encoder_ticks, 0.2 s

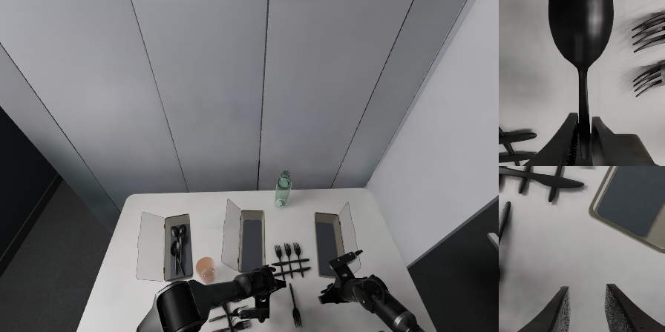R joints 19 56 -24 -4 45 4, 170 -261 125, 30 5 -95, 29 -96 5, 26. L joints -64 114 -71 12 46 108, 202 -20 60, 19 -1 -98, -3 100 -1, 7. Camera -62 36 976, 68 -4 -73, -5 -100 1
2265,2689,1779,2001,2558,2095,26,1322,3340,1241,2180,2577,3273,7

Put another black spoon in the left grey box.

2265,2689,1779,2001,2558,2095,27,1319,3322,1242,2168,2602,3282,0
